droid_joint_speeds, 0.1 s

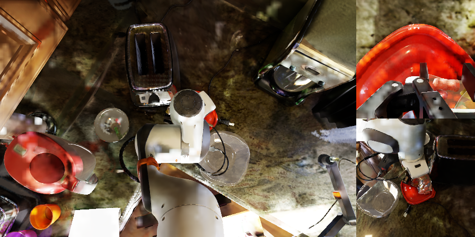R joints 0 7 -12 -136 3 142 9, 481 -110 34, -5 2 -100, 42 91 -1, 40. Camera 384 -60 996, 13 -4 -99, -25 -97 0

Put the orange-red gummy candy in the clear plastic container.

[0.01, -0.01, 0.00, -0.05, -0.02, 0.09, 0.01, 0.54]
